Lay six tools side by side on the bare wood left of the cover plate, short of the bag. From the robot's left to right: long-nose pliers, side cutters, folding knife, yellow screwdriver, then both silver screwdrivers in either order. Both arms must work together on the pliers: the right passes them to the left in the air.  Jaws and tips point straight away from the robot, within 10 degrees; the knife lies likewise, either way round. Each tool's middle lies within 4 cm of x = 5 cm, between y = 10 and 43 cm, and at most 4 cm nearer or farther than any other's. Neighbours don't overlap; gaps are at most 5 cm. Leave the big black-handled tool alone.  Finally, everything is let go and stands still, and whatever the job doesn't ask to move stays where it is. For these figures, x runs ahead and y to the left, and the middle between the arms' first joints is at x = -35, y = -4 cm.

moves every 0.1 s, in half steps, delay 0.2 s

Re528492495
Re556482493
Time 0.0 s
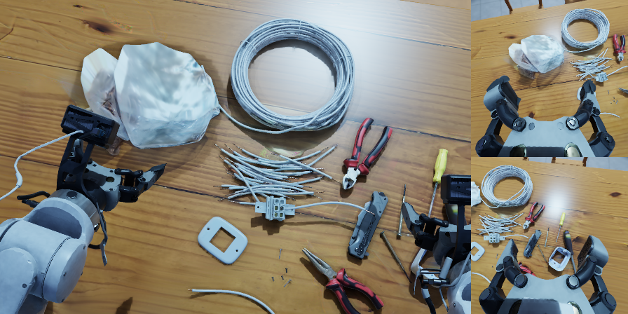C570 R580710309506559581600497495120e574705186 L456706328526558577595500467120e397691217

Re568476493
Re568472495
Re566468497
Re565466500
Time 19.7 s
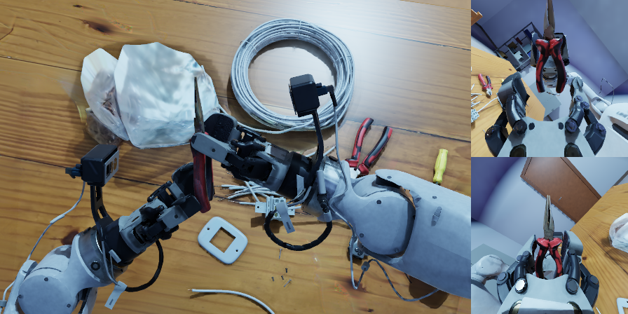C570 R486663318409484537509580559049e598635252 L490674304580460544491419442085e419699200

L505496503
hold
hold
hold
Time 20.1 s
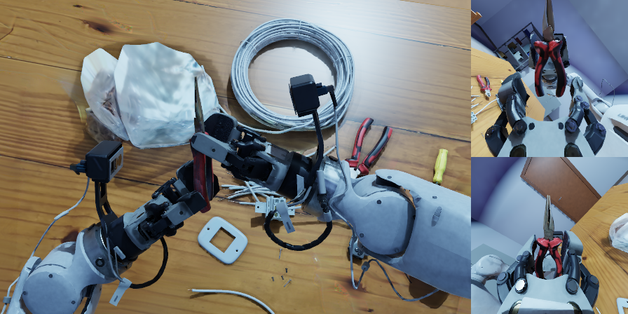C570 R486663318409484537509580559049e598635252 L492673305580460544491419442085e420700201

L500500500500500500460
L500500500500500500460
L500500500500500500460
R497498496 L500504502500500500460
R497498496 L500504502500500500460
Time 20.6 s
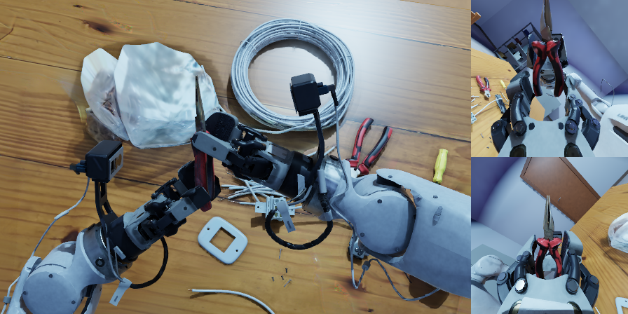C570 R487664319409484538510580559049e598635252 L492672305580459544491420441061e420700201

R497498496 L500504500498500500460
R497498496
R497498496
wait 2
L500504502
L500504502
L500504500
L500504500
R498500498500500500530 L500504502
R498500498500500500530 L500504502
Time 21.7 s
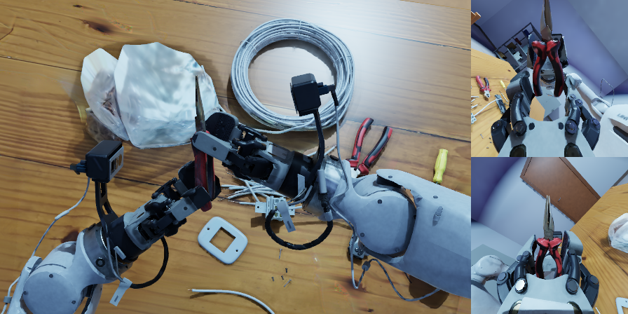C570 R487663319409484538510580559049e598635252 L492672305580459544491420441061e420700201

R498500498500500500525
R503504504500502498507 L500496498
R503506506 L500496498
R503504504 L500496498
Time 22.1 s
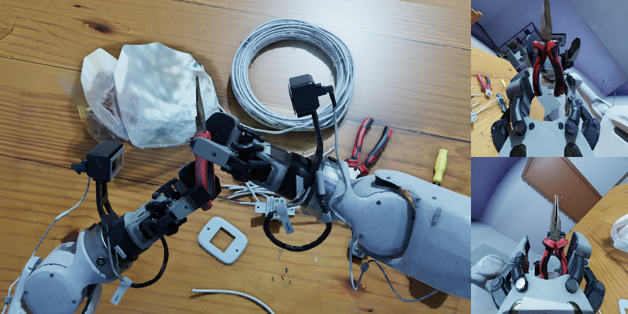C570 R486663318409483537509580559078e598635252 L492673305580460544491419442061e420700201

R503504504
R503504504
R529508491 L476510488500500502490
R554512481 L454524479501498504490
R563526492494508491500 L443540489497494517490
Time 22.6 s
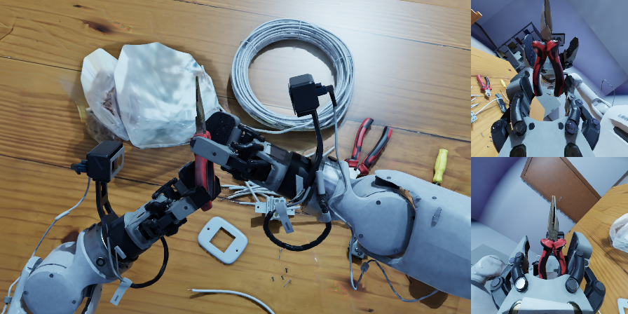C570 R487663318409484537510580559078e599634251 L491673304580460544491419442061e419699201

R562538506489514484500 L447542497492494528490
R548530508491512485500 L456532501494496525490
R543532517491514483500 L454532502494494525490
R544540523486518478500 L448540502493492532490
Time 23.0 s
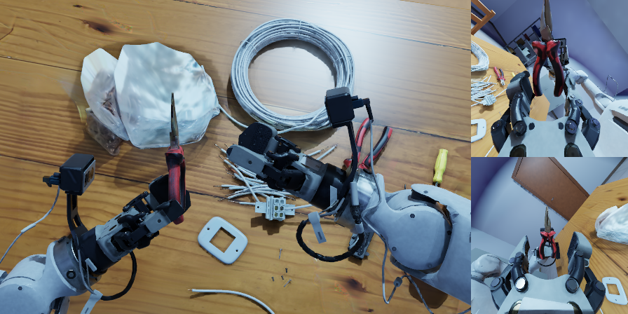C570 R499669318411492544520582554078e606633245 L481680302583471547502417444061e412696196

R533530517489512484500 L460530503494494523490
R531528515491512483500 L458530503494496523490
R542540523488518478500 L450540502493496530490
R533528517491512485500e510496488 L458528503496494523490
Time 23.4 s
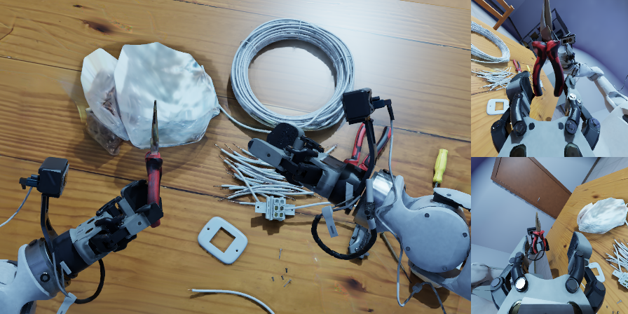C570 R507676322416508553536582545078e609630242 L473687302585489551520416449061e405692193

R531528517491512483500 L460528501496494523490
R540540524488518478500 L450538502493494530490
R531526515491512485500 L456530503494494523490
R531528515491512485500 L458528503496494523490
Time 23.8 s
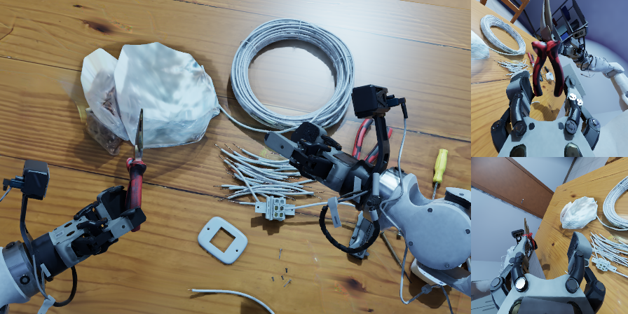C570 R515684327425524562553578533078e610628240 L464694303584507554537419453061e399688191

R542540523486518478500 L450538502493494530490
R531528517491512483500 L458528503494496523490
R530526519491512483500 L458526503496496523490
R543542525488518478500 L448536502493494530490
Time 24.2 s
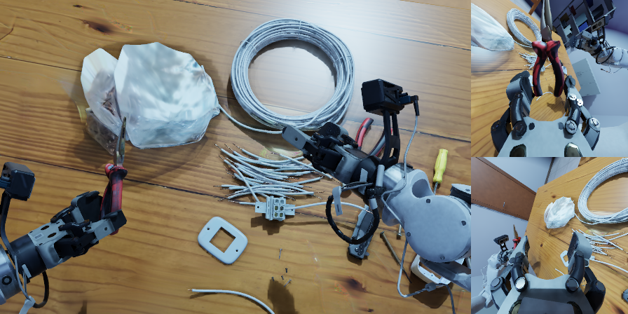C570 R523691331436539567565573521078e610625240 L455701303579525556552425459061e395684189

R530530519491512483500 L458528503494494523490
R532530519491512483500 L458526503496494523490
R542540523488518478500 L448536502493494530490
R532530519491514483500 L458528503496496523490
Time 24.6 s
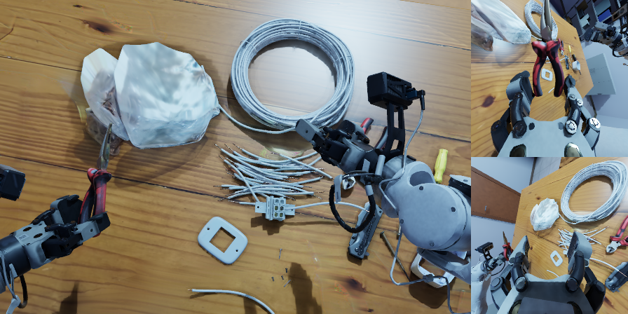C570 R530698335449551569576564508078e608623242 L447708303572541557566434464061e391681189

R530528519491512483500 L460526503496496523490
R543540525488518478500 L448536502493494530490
R532530519491512483500 L458526503495494521490
R529532517489512484500 L458526503495494521490
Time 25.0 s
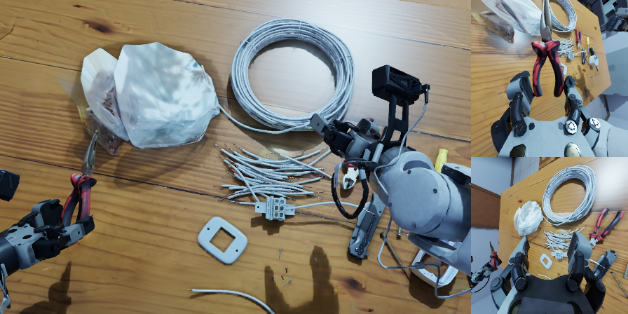C570 R538706339466563570585552494078e604622246 L437715303561556557579446469061e388678189

R542544521486518478500 L446538503493494530490
R529534517491512483500 L460526503494496523490
R529534517491512483500 L460528501494496523490
R544544523486518478500 L449538500493494530490
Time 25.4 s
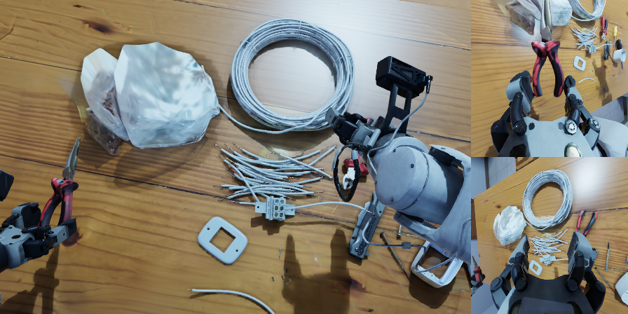C570 R546713344483572568590539481078e598623251 L428721303547568556588460474061e385675191

R529534517489514484500 L462528500495496521490
R529534517491514483500 L462530500493496521490
R542544521488518478500 L445540501493494530490
R531536517489512484500 L460530503496496523490
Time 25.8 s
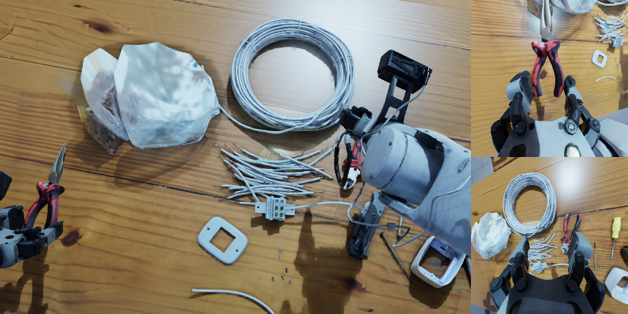C570 R554719348500578563591525468078e591625255 L420727303533577554594475478061e382673192

R527534518490512486500 L464532502495496521490
R538540520489516482500 L454542504494494525490
R531538517491514483500 L458538501493494521490
R517540507494508491500 L474536502496498511490
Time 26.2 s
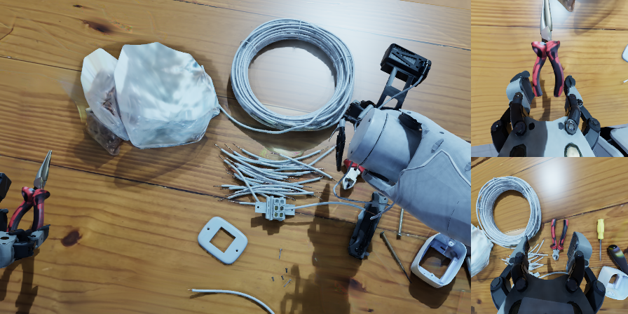C570 R561726352517581556590510457078e583629260 L411734303517584551598492482061e380672195

R507540503497504494500 L485536505
R504540499 L487536504
R502532500 L490528504500498502490
R502526500498500498500e479512506 L490522502
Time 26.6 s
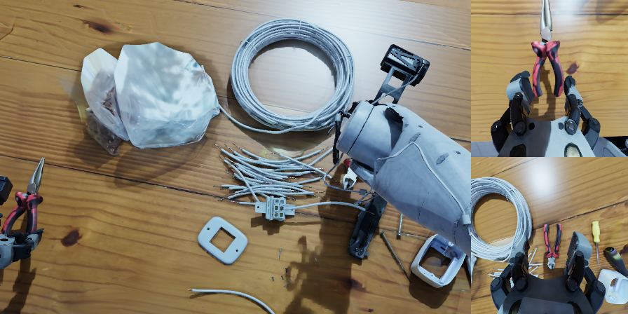C570 R565733354526581552588503452078e576636263 L407741304510586549599498483061e380672198

R500522500e477508506 L492516503
R500518500 L492516503
R504516499498502498500 L492514503
R502518498 L492514503
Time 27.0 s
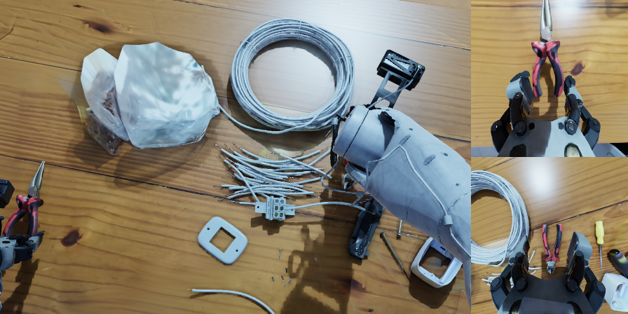C570 R565738354527582551588502452078e573639264 L405746304509587549599499484061e380673198

R498518500 L492514503
R500514498 L494510503500498502490
R498506498 L496504503
L496500503
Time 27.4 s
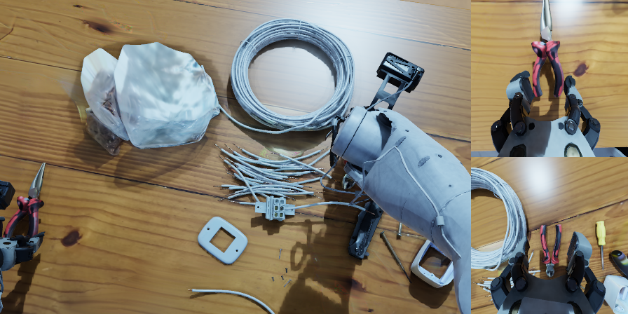C570 R566741355528582550587501451078e571641264 L404749304509587549599499484061e381674199

L496498503
L496500503
hold
hold
hold
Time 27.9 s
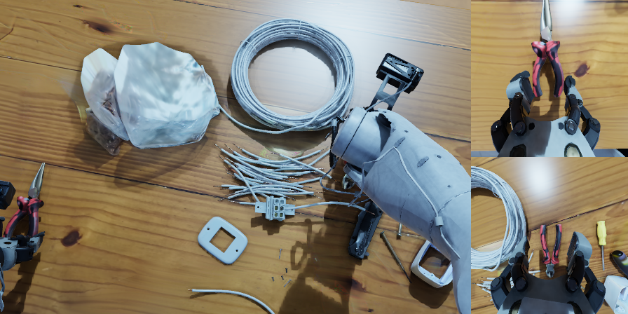C570 R566741355528582550587501451078e571642264 L404750304508587549599499484061e381674199

hold
R501520494500502500505 L500508500
R502538489500504498505 L500516500
R500534490 L500514498
R499526496 L502512500
R502524500 L502512500
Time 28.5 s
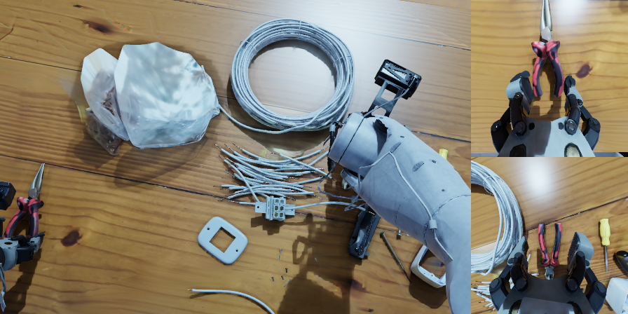C570 R566746353529582550587500450082e570645264 L404751304508587549599500485061e381675199

R500528498 L502512500
R500524498 L500510500
R500518500 L500508500
R500514500 L502508500
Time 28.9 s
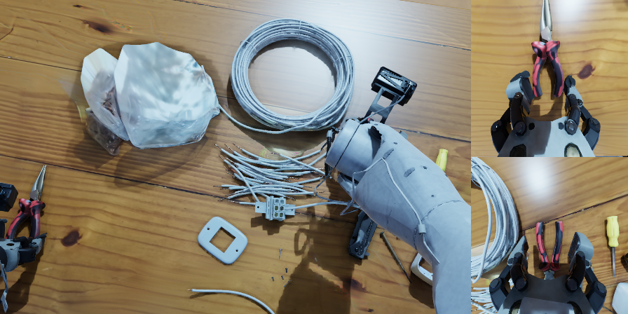C570 R566751353529582550586500450083e568649263 L404754304508587549599500485061e382676199

R500514500 L502508500
R502514500 L502506500
R502514500 L502506500
R500508500 L502504500
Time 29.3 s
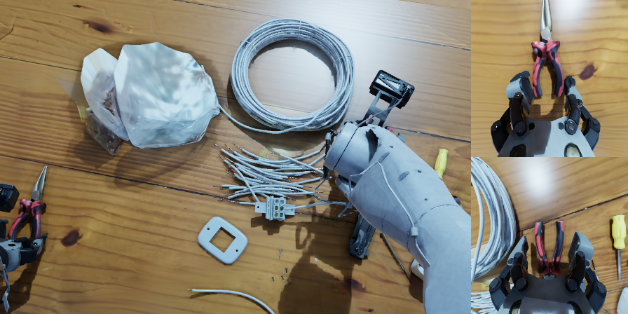C570 R566754353529582550586500449083e566652263 L404755304508587549599500485061e382676200

L502504498
L502502498
L502502498
L500502498
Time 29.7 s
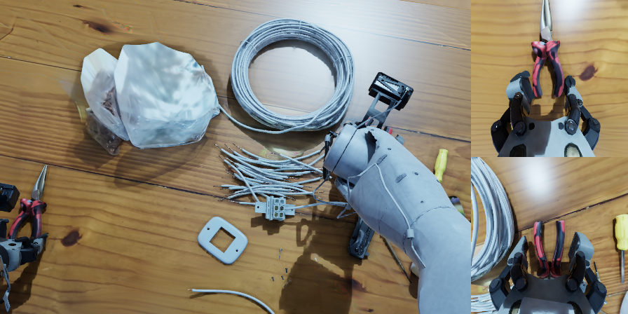C570 R566755353529582550586500449083e565654263 L404755304508586550599500485061e383676200

L500502498
L502502498
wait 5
R500500500500500500460 L500502498500502500516
R500500500500500500460 L500502498500502500516
R500500500500500500460 L498500500500500502514
R500500500500500500460
R500500500500500500460
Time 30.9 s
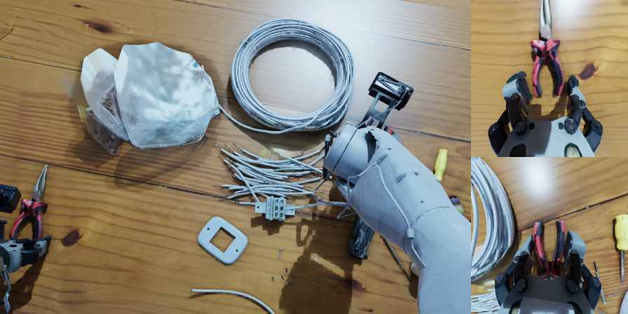C570 R566755353529582550586500449059e565654263 L404756304508587549599500484073e383676200

R500500500500500500460
hold
R500474500 L500470502
R500446500 L500442500
R490412500499500508490 L512418502510508498500
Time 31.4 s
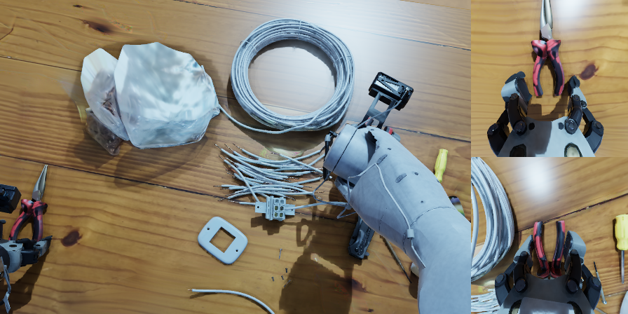C570 R566755353529582549586499450059e566652263 L404755304508587549599500484075e382676199

R477394496496498515490 L529412501517514495500
R455410487492498526490 L542424497523520494500
R442432481487498533490 L548438496525524494500
R437448476485496535490 L552448494525526494500
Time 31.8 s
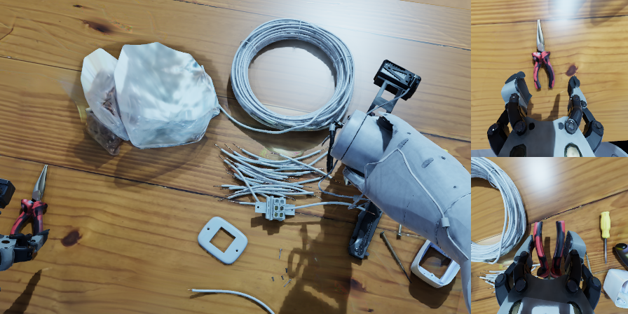C570 R563740350523586546587504450059e573639263 L409739305514582556597500476075e380671195

R438446478487496533490 L550448496528526495500
R438446478487498533490 L550448494525524494500
R436446478487498534490 L550448494525524494500
R438448478487498534490 L548446496527524493500
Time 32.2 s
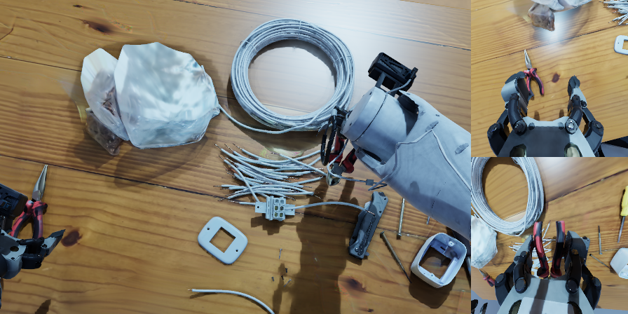C570 R551731345503593537585517451059e578630262 L419729305527570566592502460075e380668188

R439448476487496534490 L550448496525524494500
R437448476485496535490 L548448496525524494500
R437448476485498535490 L550446496525526494500
R438448480487498534490 L550448496525526494500
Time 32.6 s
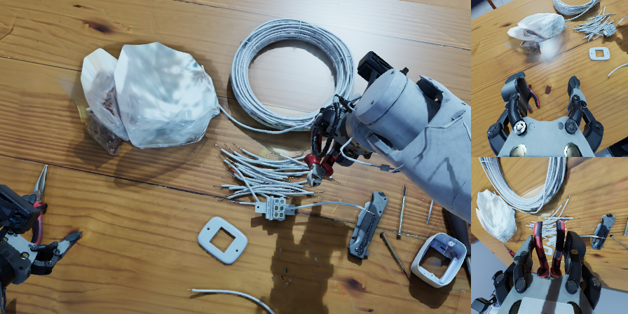C570 R537721338476594525580534450059e582625260 L431716304545553572581508443075e381666184

R440448477487498534490 L550446498527524493500
R438448478487498534490 L550446498527524493500
R437448476485498535490 L554446497527526493500
R437450474485498535490 L552448498525526494500
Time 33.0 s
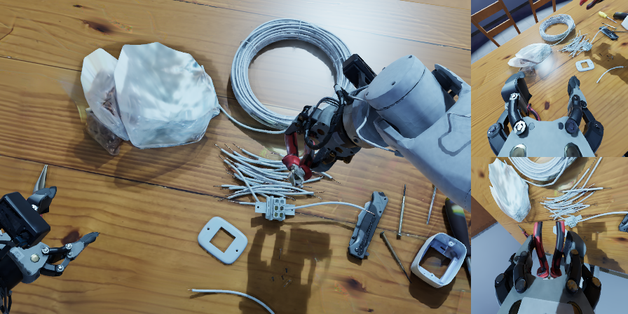C570 R524712332453587514571546447059e585625259 L442704303561536571570517431075e381666184

R439450476485498535490 L550448498525526494500
R439450474485496535490 L550448498527526493500
R437450474485496535490 L553448499527526493500
R437450474485498535490 L553448499525524494500
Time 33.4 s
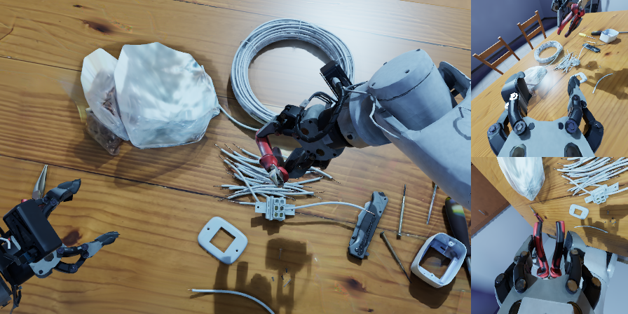C570 R511702326433574503559556442059e586627259 L453693302576519563556529423075e380667189

R437452476485498535490 L552448498527526493500
R439450474485496535490 L552448498527526493500
R437450472485498535490 L551448500525526494500
R435450472483498535490 L553446499527526493500
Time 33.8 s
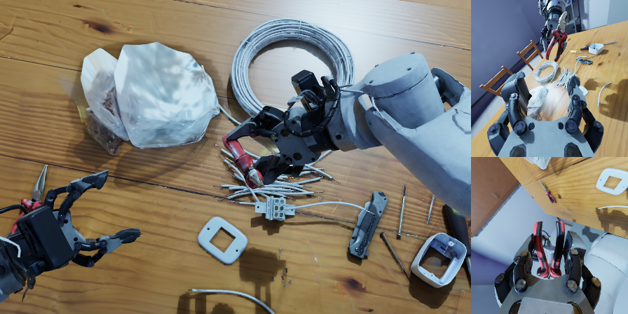C570 R498693320417555494546562436059e585631259 L464681301587504549543543421075e378670198

R436450468483496535490 L551446500528526495500
R436450470485496535490 L553444499527526493500
R436450470485496535490 L553444499527526493500
R460470480491496522490 L531468501516514497500
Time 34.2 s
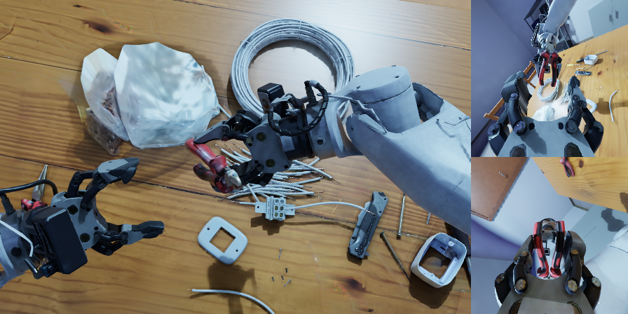C570 R485683315406533487532564430059e584636260 L475670301595492531530557423075e378673210

R485488492497498509490 L509488503
R498492502
R498492502
R498492502
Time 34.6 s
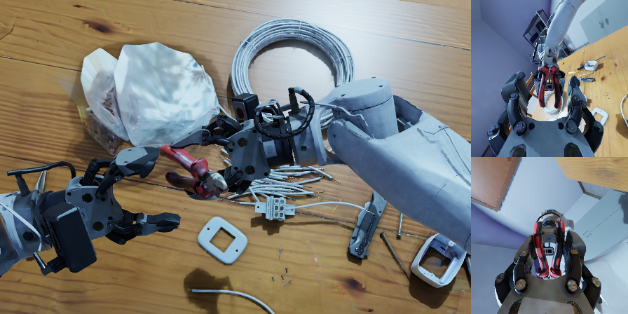C570 R479679311403521484526563427059e582640261 L480665300597488522525563427075e380675218

R498492502
R498494500
hold
hold
hold
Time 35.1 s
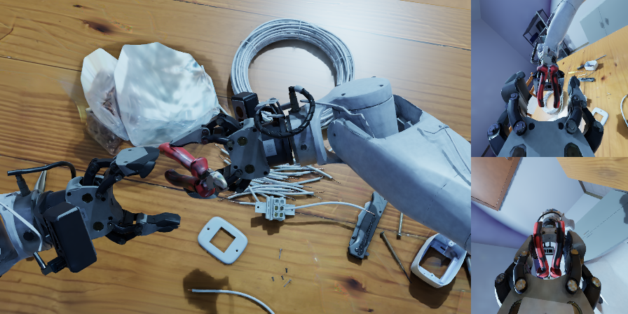C570 R479678312403520484525564427059e582640261 L480665300597488522525563427075e380675218

hold
L517500505
L534498509
L525494506
L521492505
L523494506
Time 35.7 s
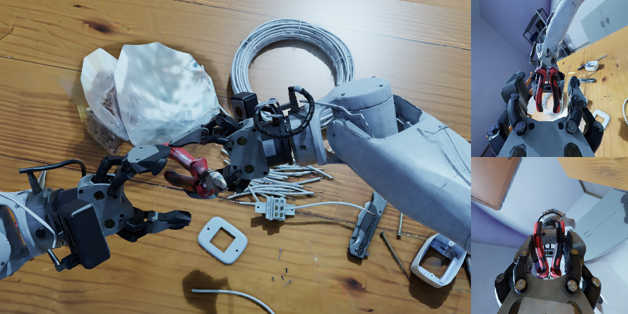C570 R479678311403520484525564427059e582640261 L484665301597488522525563426075e381676219

L523494504
L519496503
L517496503
L515498504
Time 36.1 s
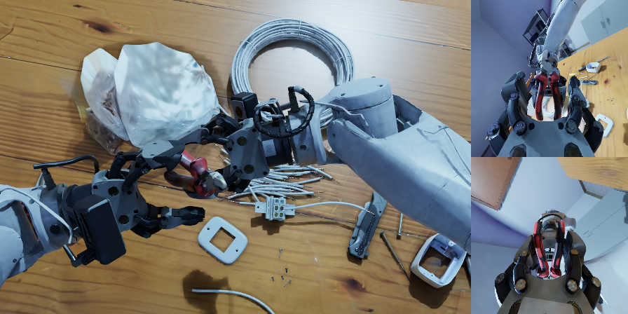C570 R479678311403520484525564427059e582640261 L488664303597488522525563427075e384679222

L513498504
L513498504
L509498503
L504500501
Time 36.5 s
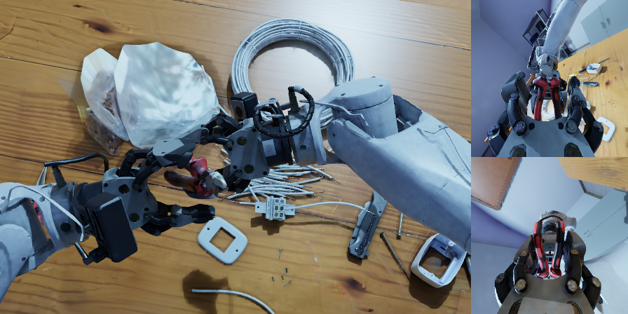C570 R479678311403520484525564427059e582640261 L491664303597488522525563427075e385680224

hold
hold
hold
hold
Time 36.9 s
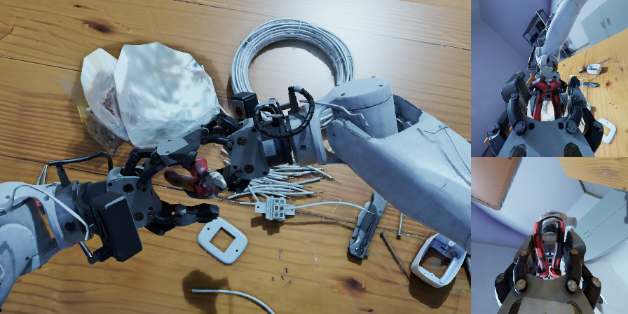C570 R479678311403520484525564427059e582640261 L492663303597488522525563427075e386681225

L500500500500502500460
L500500500500502500460
L500498500500500500460
L500500498500500500460
L500500498500500500460
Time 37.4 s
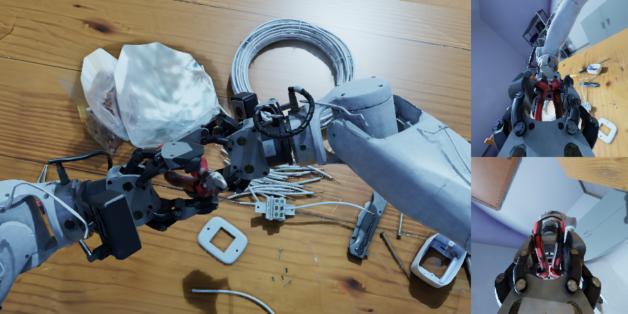C570 R479678311403520484525564427059e582640261 L492663304597488522525563427054e386681225

L500500500500500500460
hold
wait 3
R500500500500500500518
R500500500500500500518
